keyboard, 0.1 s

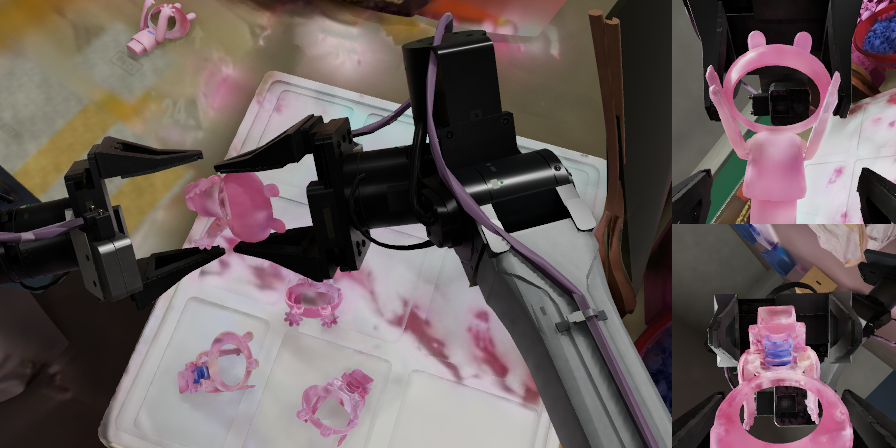R -72 513 278, -96 27 1, 19 69 -70, 59. L -112 542 293, 97 2 25, 17 70 -70, 76. Camera 814, 0 89 46, 100 0 0

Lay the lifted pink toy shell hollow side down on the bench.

R> x13 L> x41
